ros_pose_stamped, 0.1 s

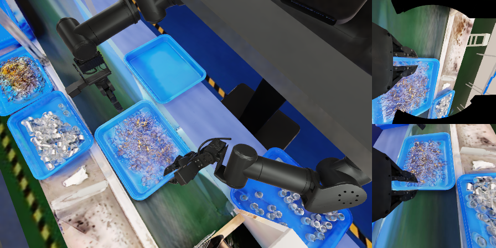R 467 -418 60, 4 32 -95, -8 -94 -32, 26. L 496 -31 61, 61 -28 -74, -8 -95 29, 26. Camera 529 103 866, -27 -29 -92, -74 68 0
right_pose: {position: {x: 0.4670, y: -0.4179, z: 0.0599}, orientation: {x: -0.985, y: 0.044, z: -0.015, w: 0.164}}
right_gripper: {position: 0.0260}
left_pose: {position: {x: 0.4958, y: -0.0311, z: 0.0613}, orientation: {x: 0.933, y: 0.008, z: 0.327, w: 0.151}}
left_gripper: {position: 0.0259}

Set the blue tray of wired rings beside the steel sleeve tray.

right_pose: {position: {x: 0.4635, y: -0.4095, z: 0.0349}, orientation: {x: -0.985, y: 0.043, z: -0.009, w: 0.166}}
right_gripper: {position: 0.0269}
left_pose: {position: {x: 0.4913, y: -0.0374, z: 0.0371}, orientation: {x: 0.934, y: 0.007, z: 0.324, w: 0.150}}
left_gripper: {position: 0.0269}
